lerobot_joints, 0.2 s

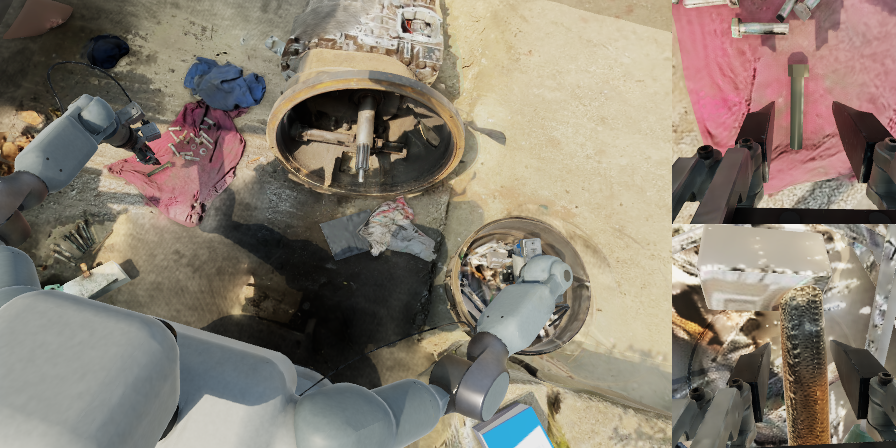R joints -37 51 24 31 -23 -30 -51, 430 -626 66, 14 -7 -99, 32 -94 11, 41. L joints 19 -43 36 -43 -20 32 49, 491 467 97, 7 -11 -99, -64 -77 4, 38. Camera 138 -189 1389, 23 6 -97, 27 -96 0
{"right_j1.pos": -37.2, "right_j2.pos": 51.4, "right_j3.pos": 23.9, "right_j4.pos": 31.2, "right_j5.pos": -22.7, "right_j6.pos": -30.0, "right_j7.pos": -50.5, "right_grip.pos": 41, "left_j1.pos": 18.9, "left_j2.pos": -42.9, "left_j3.pos": 35.9, "left_j4.pos": -43.4, "left_j5.pos": -19.6, "left_j6.pos": 31.8, "left_j7.pos": 49.3, "left_grip.pos": 37}

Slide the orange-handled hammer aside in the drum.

{"right_j1.pos": -36.7, "right_j2.pos": 51.6, "right_j3.pos": 23.6, "right_j4.pos": 30.3, "right_j5.pos": -22.9, "right_j6.pos": -29.7, "right_j7.pos": -50.2, "right_grip.pos": 41, "left_j1.pos": 18.9, "left_j2.pos": -42.9, "left_j3.pos": 35.9, "left_j4.pos": -43.4, "left_j5.pos": -19.6, "left_j6.pos": 31.8, "left_j7.pos": 49.3, "left_grip.pos": 37}
